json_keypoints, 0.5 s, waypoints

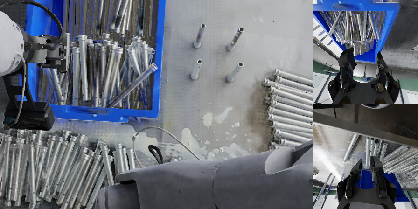R 229 34 39, 12 3 -99, -25 97 0, 21. L 435 200 225, 22 -13 -97, -3 99 -14, 60. Camera 248 -5 968, 16 1 -99, 9 -100 0
{"right": {"points": [214.9, 30.0, 157.6, 234.3, 14.2, 38.5, 223.9, 53.7, 38.6]}, "left": {"points": [409.6, 215.8, 341.6, 434.3, 239.7, 219.9, 436.5, 160.8, 231.0]}}

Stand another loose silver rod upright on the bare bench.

{"right": {"points": [214.1, 30.5, 137.3, 233.6, 13.7, 18.4, 224.8, 53.0, 18.2]}, "left": {"points": [409.5, 215.8, 341.7, 434.2, 239.7, 220.0, 436.3, 160.7, 231.1]}}
